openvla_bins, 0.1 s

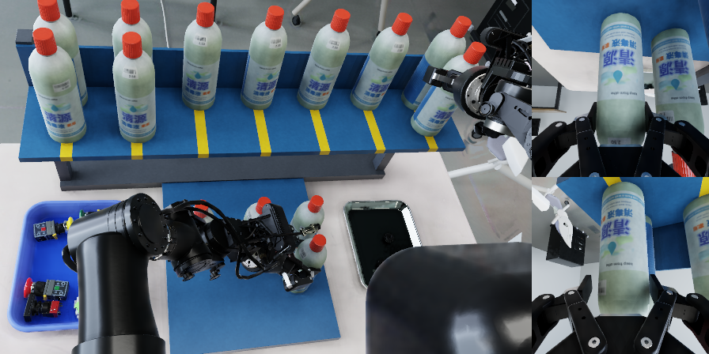R 338 -168 849, 10 -30 95, -95 -31 1, 73. L 87 161 955, 67 20 72, -28 -82 50, 58. Camera 994, 17 -55 -82

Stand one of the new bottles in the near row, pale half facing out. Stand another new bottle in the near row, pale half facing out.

128 128 128 128 128 128 212 128 128 128 128 128 127 130
